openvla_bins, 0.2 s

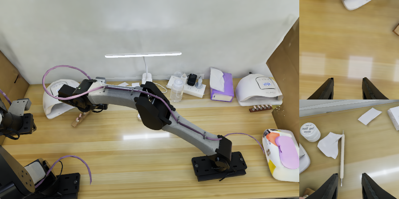R -215 -5 885, 9 -12 99, 99 11 -8, 27. L -452 110 733, -4 32 95, 99 -11 8, 32. Camera 781, 0 -61 -79

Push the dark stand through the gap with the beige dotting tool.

124 129 130 128 126 124 73 128 128 128 128 128 128 92
